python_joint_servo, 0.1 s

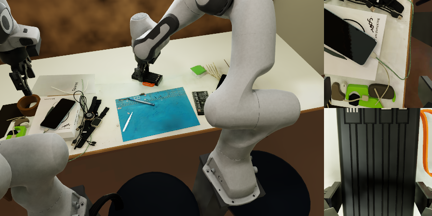R joints -14 43 33 -110 -36 142 125, 580 -114 19, 0 0 -100, -79 61 0, 70. L joints 0 -40 0 -155 1 112 45, 319 312 304, -4 2 -100, -100 1 4, 85. Camera -337 37 849, 62 -17 -76, -26 -96 0
right.servo_j([-0.244, 0.743, 0.573, -1.924, -0.635, 2.477, 2.177])
right.gripper.move(0.070)
left.servo_j([-0.002, -0.704, -0.007, -2.699, 0.017, 1.951, 0.782])
left.gripper.move(0.085)

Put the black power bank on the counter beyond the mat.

right.servo_j([-0.245, 0.742, 0.572, -1.931, -0.638, 2.482, 2.179])
right.gripper.move(0.085)
